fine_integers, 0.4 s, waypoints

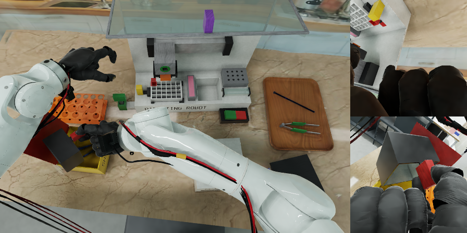R 350 278 186, 3 99 13, 9 -13 99, 21, tips -25 -117 187, -9 -151 197, -24 -119 108, -11 -113 98, 0 -120 88. L 553 232 205, 9 -64 -76, 99 13 1, 42, tips -51 126 202, -39 172 197, -32 128 106, -16 126 95, -5 130 83. Camera 164 13 777, 41 3 -91, 9 -100 1
35028,27757,18578,-1276,-20335,-23222,2063,-2522,-11652,18663,-863,-15054,19688,-2408,-11891,10833,-1099,-11312,9837,-3,-12016,8832,55278,23201,20483,16826,19075,-6064,4158,-5133,12582,20177,-3932,17185,19691,-3210,12801,10557,-1573,12584,9493,-525,13010,8303

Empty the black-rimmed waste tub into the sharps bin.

36596,25644,16977,-4661,-17317,-24388,0,-2565,-11684,18658,-875,-15084,19706,-2409,-11892,10832,-1114,-11329,9824,-6,-12023,8829,55287,23217,20482,16820,19083,-6044,4388,-5098,12567,20193,-3895,17135,19680,-3211,12802,10556,-1573,12584,9493,-525,13010,8302
